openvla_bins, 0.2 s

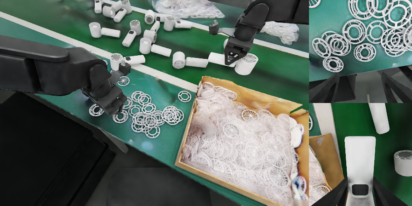R 274 -161 502, 0 52 85, 46 -76 46, 39. L -140 7 435, 1 49 87, 79 53 -31, 71. Base. Camera 467, 0 -50 -86

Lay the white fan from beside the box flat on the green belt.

150 129 130 129 121 117 82 136 136 140 128 129 128 161 128 128 128
